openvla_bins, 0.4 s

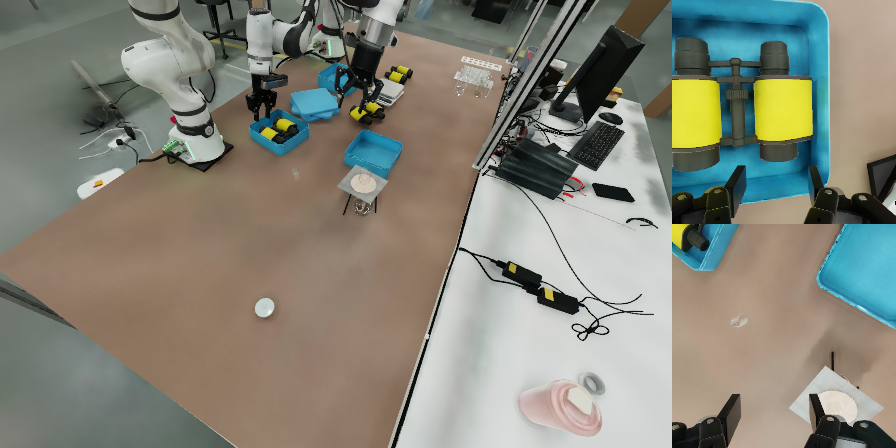R 43 -352 855, -29 73 62, 95 16 25, 62. L -303 -437 1157, -16 75 64, -59 45 -67, 55. Camera 776, 7 -59 -80

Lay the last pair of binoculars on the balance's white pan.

128 128 128 128 128 128 182 127 131 133 128 127 128 161
